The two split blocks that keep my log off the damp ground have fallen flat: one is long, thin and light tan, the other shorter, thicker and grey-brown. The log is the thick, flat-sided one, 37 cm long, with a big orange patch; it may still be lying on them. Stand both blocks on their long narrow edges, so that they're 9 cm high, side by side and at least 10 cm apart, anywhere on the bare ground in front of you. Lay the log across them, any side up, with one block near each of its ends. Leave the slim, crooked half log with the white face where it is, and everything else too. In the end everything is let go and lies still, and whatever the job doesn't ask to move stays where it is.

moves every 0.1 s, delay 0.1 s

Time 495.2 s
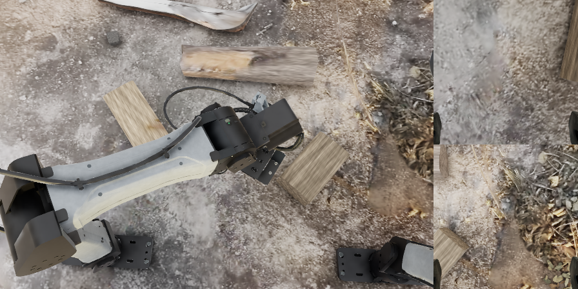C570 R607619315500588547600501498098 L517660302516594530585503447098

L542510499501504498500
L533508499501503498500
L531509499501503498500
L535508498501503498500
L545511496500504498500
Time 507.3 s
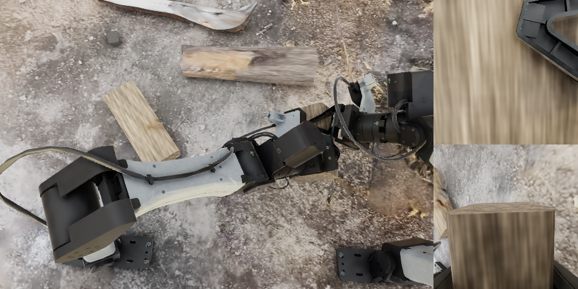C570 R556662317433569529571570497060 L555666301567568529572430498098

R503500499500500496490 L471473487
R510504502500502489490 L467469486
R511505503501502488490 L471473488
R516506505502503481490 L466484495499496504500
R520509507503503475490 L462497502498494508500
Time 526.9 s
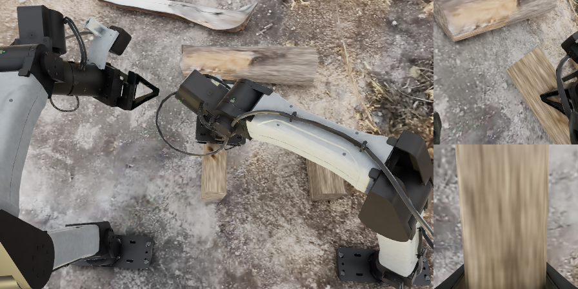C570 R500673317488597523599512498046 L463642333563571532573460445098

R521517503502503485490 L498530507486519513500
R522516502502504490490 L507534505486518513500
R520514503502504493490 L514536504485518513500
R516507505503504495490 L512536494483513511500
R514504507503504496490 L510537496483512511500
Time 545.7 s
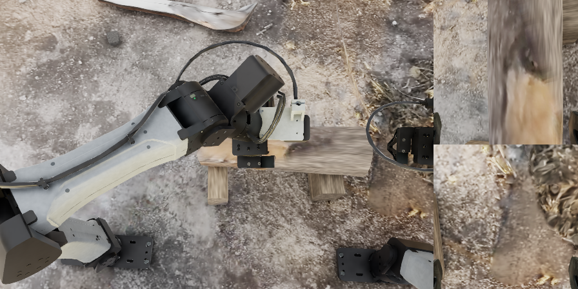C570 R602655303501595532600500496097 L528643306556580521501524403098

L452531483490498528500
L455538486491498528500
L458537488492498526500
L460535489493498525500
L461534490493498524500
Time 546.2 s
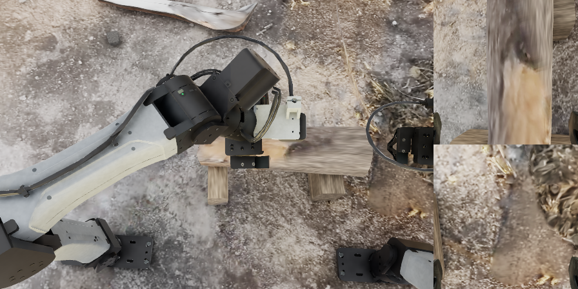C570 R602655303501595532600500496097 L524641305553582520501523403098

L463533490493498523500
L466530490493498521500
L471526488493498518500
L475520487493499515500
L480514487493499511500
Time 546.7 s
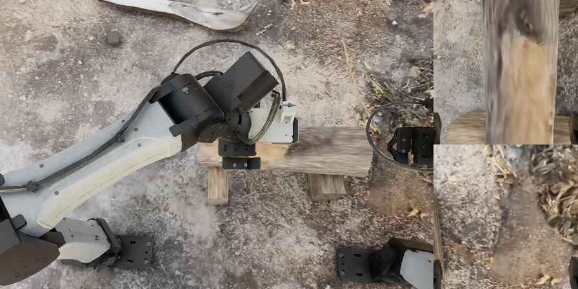C570 R602655303501595532600500496097 L519645305542588520500523403098

L484511488494500508500
L489508490495500506500
L492505492496500504500
L496503495497500502500
L498502497
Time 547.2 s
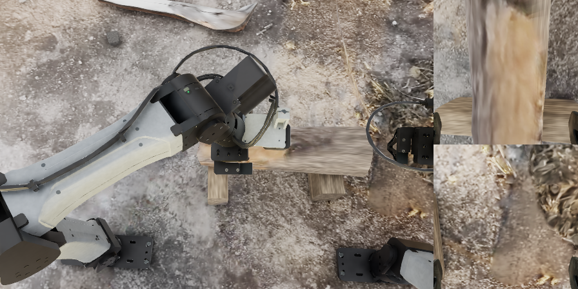C570 R602655303501595532600500496097 L515648303534592517498519402098

hold
hold
hold
hold
hold
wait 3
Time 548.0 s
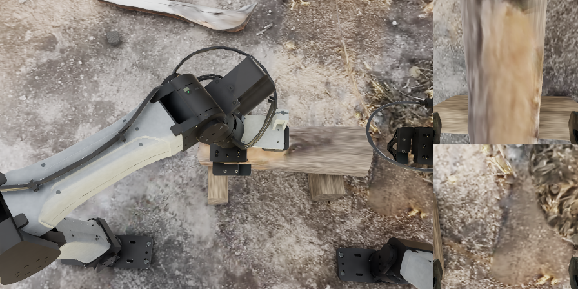C570 R602655303501595532600500496097 L514649303534593516498517402098

hold
hold
hold
hold
hold
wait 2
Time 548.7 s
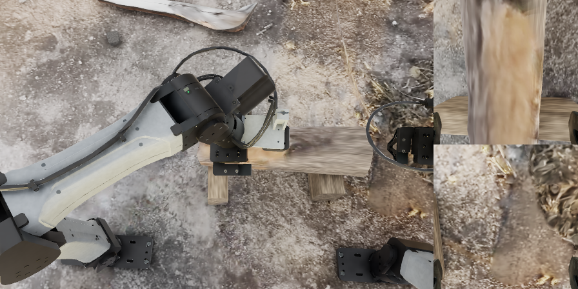C570 R602655303501595532600500496097 L515649303534593516498517402098

hold
hold
hold
hold
hold
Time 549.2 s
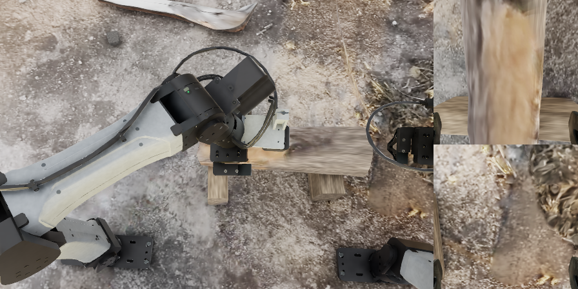C570 R602655303501595532600500496097 L515649303534593516498517402098

done
